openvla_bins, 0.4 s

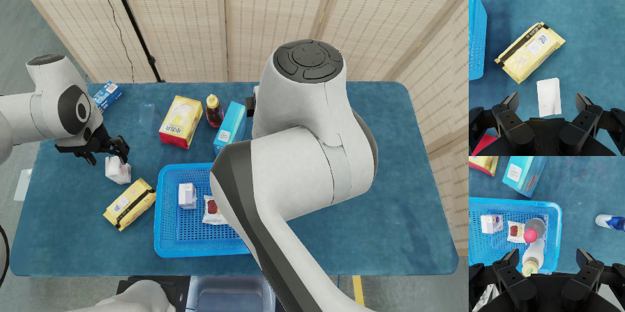R 72 22 556, 0 36 93, 99 -10 4, 85. L -378 18 759, 2 66 75, -100 4 -1, 85. Camera 843, 0 -36 -93

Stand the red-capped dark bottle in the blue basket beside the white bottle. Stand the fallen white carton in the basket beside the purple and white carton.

129 128 128 128 128 128 255 129 128 128 133 128 128 255
